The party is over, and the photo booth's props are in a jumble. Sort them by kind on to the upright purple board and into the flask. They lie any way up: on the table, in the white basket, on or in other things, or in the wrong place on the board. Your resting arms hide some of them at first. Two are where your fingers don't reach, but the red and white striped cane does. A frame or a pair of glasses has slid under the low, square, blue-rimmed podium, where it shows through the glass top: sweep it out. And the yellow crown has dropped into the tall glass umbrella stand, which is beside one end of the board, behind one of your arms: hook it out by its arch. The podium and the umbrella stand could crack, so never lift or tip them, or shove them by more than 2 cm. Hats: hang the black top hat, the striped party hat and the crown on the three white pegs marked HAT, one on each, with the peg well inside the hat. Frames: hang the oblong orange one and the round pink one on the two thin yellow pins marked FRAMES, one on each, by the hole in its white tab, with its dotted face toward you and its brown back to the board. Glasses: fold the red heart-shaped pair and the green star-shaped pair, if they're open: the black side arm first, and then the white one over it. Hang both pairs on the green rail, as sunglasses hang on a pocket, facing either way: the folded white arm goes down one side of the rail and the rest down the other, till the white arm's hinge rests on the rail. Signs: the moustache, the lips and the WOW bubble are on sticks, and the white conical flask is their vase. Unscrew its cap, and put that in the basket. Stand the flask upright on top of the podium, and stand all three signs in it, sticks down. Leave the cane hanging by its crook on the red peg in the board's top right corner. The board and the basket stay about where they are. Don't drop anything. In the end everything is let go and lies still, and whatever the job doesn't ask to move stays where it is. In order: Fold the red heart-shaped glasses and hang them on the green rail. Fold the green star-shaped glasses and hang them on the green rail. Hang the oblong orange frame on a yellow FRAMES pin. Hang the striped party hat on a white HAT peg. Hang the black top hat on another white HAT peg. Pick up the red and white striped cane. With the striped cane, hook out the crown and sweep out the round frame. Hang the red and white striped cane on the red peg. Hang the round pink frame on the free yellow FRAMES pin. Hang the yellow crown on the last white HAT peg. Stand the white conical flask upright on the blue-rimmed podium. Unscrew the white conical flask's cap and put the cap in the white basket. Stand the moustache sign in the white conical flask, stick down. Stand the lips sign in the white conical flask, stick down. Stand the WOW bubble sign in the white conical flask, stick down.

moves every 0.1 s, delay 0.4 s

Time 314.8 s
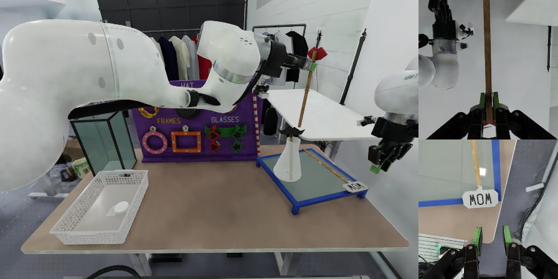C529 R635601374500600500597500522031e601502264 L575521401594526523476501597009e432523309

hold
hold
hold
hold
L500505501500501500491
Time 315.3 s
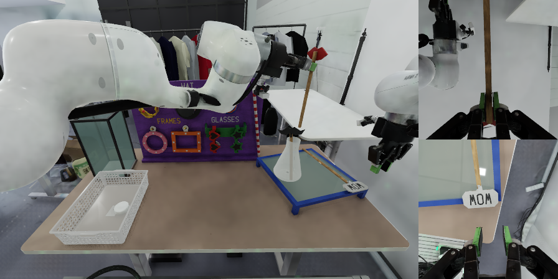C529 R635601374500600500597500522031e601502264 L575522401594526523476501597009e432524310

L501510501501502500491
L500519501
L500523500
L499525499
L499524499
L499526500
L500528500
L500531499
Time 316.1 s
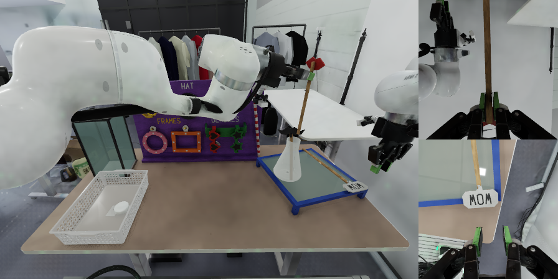C529 R635601374500600500597500522031e601502264 L576531401594526522477501597009e431524311

L500532499
L500531499501500501491
L500530500
L500529500501500501491
L500529500502500501491
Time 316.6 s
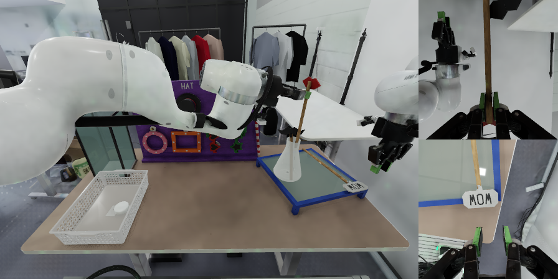C529 R635601374500600500597500522031e601502264 L576546401594526522478501597009e431526313

L500527499
L500524499501500501491
L499517499
L499513500
L500512500501500501491
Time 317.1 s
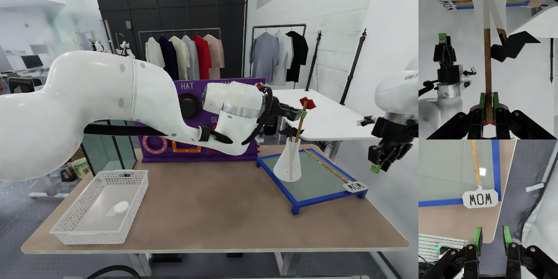C529 R635601374500600500597500522031e601502264 L576562401594528522478498597009e432528316

L500513500
L500510500
L500506499
L499505500
L499507500
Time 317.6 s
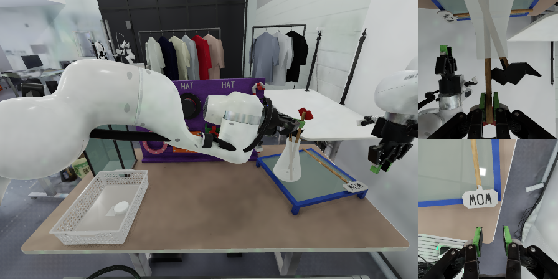C529 R635601374500600500597500522031e601502264 L576570401593529522478497598009e432530318

L499508500
L499508500
L499504500
hold
hold
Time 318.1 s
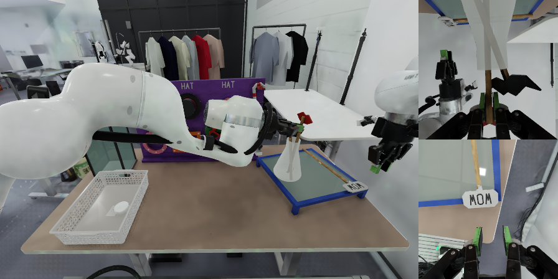C529 R635601374500600500597500522031e601502264 L576573401593529522478497598009e432531319

hold
hold
L499500499500500500514
L500500499500500500511
L500500500500500500510
hold
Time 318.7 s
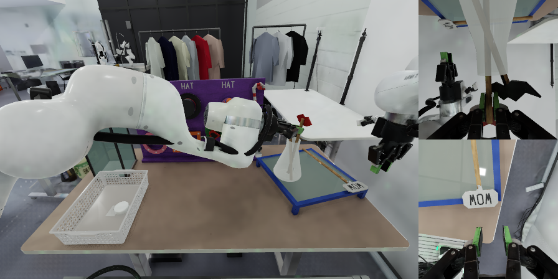C529 R635601374500600500597500522031e601502264 L576574401593529522478497598009e432532320

hold
hold
hold
hold
hold
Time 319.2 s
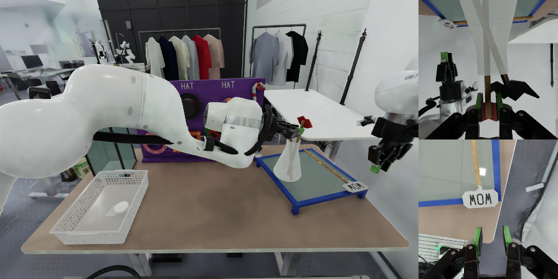C529 R635601374500600500597500522031e601502264 L576574401593529522478497598019e432532320

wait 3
L489498498
L478496495
L472488490
L475481486
L482473482
L484468481
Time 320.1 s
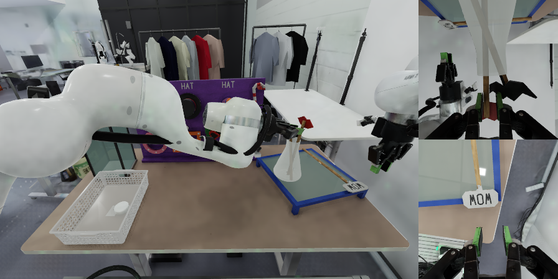C529 R635601374500600500597500522031e601502264 L573574401593529522478497597019e430529318

L490479488
L495496495
L500507501
L501502501
L500497499
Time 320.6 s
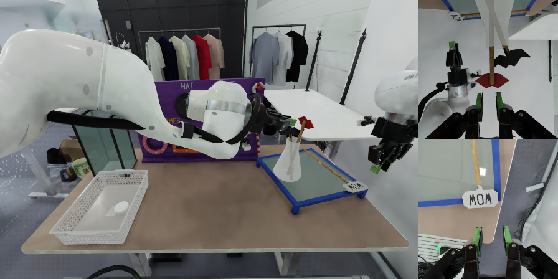C529 R635601374500600500597500522031e601502264 L563559393593529522478497597019e422519312

hold
hold
hold
hold
hold
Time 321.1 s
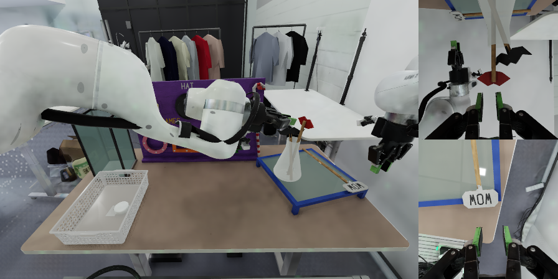C529 R635601374500600500597500522031e601502264 L564561393593529522478497598019e421518311

R493505512
R486510524
R482512529
R490507518
R494502511
R493503511
R491506514
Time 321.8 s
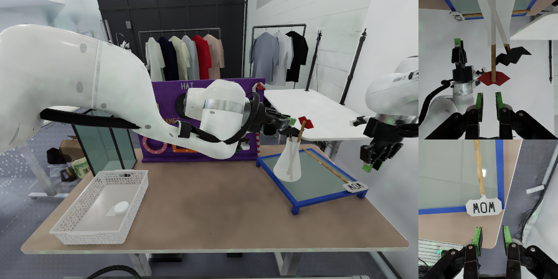C529 R630605381500600500597500522031e601502269 L564561393593529522478497598019e421518311

R493505512
R496502508
R496501507
R495503507
R495503507
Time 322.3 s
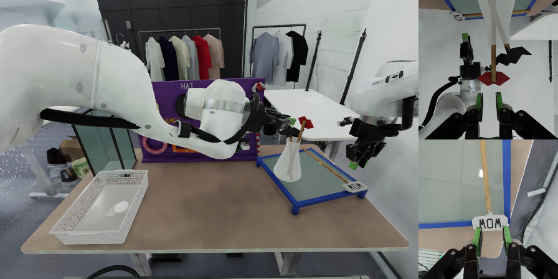C529 R627607387500600500597500522031e601502276 L564561393593529522478497598019e421518311

R496502506
R497501506
R498501504
R498500502
hold
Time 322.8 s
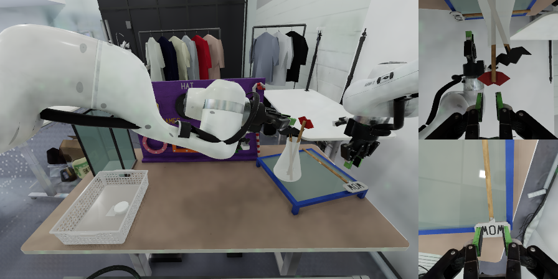C529 R625608390500600500597500522031e601502279 L564561393593529522478497598019e421518311

hold
R499512501
R498523501499499500500
R499528501
R499518502
R500510501
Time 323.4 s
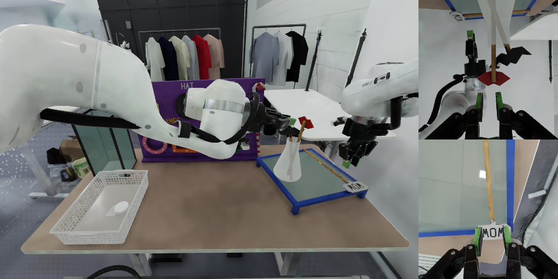C529 R624609391500600500598500522031e601503282 L564561393593529522478497598019e421518311

R500510500
R500512500
R500510501
R500507501
R500507500
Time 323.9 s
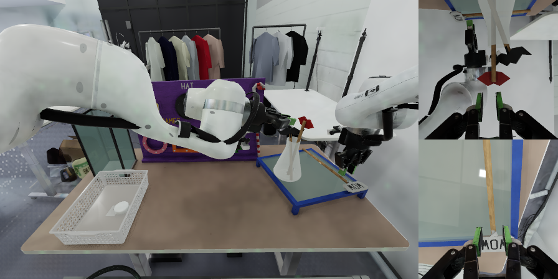C529 R624619391500600499597500523031e601503286 L564561393593529522478497598019e421518311

R500508500
R500508500
R501505501
R501502501
R500500500
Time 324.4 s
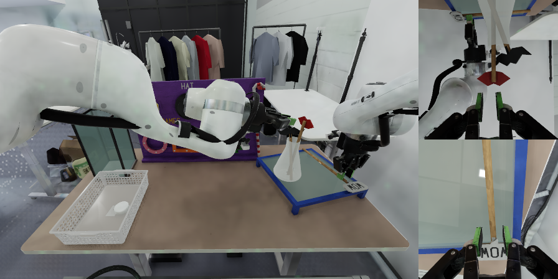C529 R624624391500600499597500523031e601504288 L564561393593529522478497598019e421518311

hold
hold
R500500500500500500468
R500500500500500500468
R500500500500500500470
R500500500500500500480
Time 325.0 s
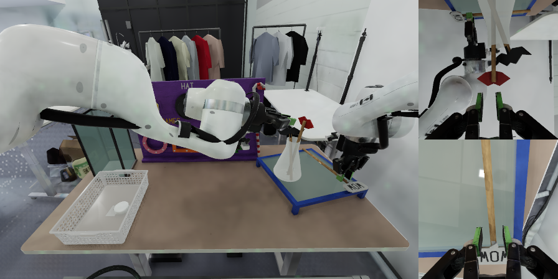C529 R624625391500600499597500523031e601504289 L564561393593529522478497598019e421518311

R500500500500500500489
R500500500500500500491
R500500500500500500491
R500500500500500500491
hold
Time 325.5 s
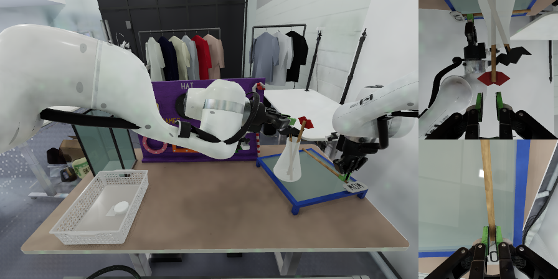C529 R624625391500600499597500523009e601504288 L564561393593529522478497598019e420517310

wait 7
R500485500 L486500498502502502540
R500470500 L471500496503504504540
R500472499 L474499496502504504537
R500475498499498497491 L479499496501503503528
R500476500498496495491 L482501496502503503519
R499467501498496495491 L475501496502504504511
R499464499497496494491 L474499496502504504500
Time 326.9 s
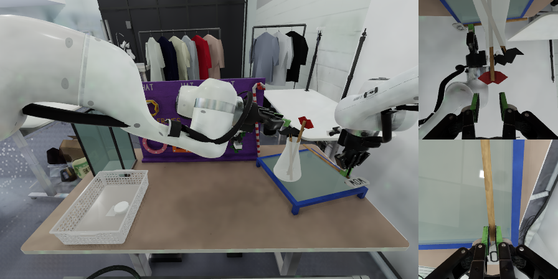C529 R624615391499600500597501523009e601503285 L555560392593532520482493598040e416514307

R501468499496494492491 L478500495502504504500
R498465501496493491491 L478501496502503503500
R499474500497496494491 L484500497501502502500
R501475499498496494491 L484500497501503502500
R501473500497494493491 L482500496502504503500
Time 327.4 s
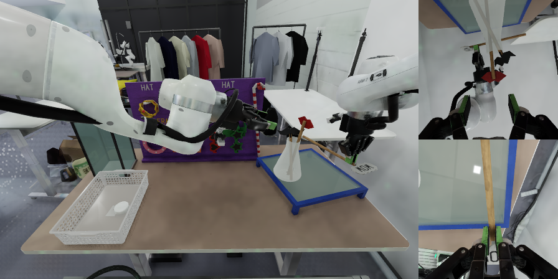C529 R623601391510599496594492532009e600502280 L545561391592537516488488598060e411509299

R498462501497493491491 L475499497503504504500
R498473499497496494491 L483499497502502502500
R501477499497496494491 L486500496501502502500
R502472500497494493491 L482501497502503503500
R499461502497493491491 L474499497502504504500
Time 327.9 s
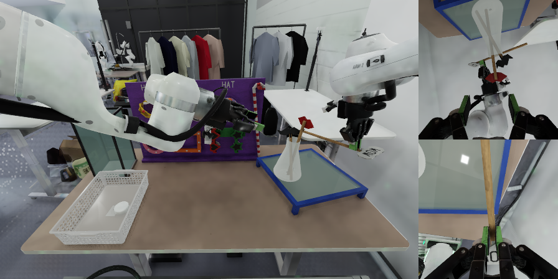C529 R622585392523597493588482543009e599502278 L534560389591541513494483598060e407506293

R499473500498496494491 L483498497501503502500
R501477500497496494491 L485500496501503502500
R501472501497494493491 L482501497502503503500
R498461501497493491491 L474499496502503504500
R499474500498496494491 L483499496501502502500
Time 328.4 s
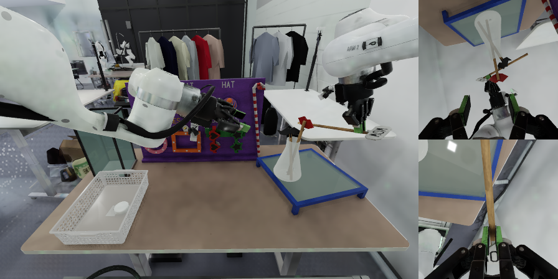C529 R622570391534594492582475552009e597502278 L525560388589544510499480598060e404504286

R500477500497496494491 L486500496501503502500
R499471502497494492491 L482501498502503503500
R494461502497493491491 L474499497502504504500
R496475500498496494491 L483499496501503502500
R498479501497496494491 L485500496501503502500
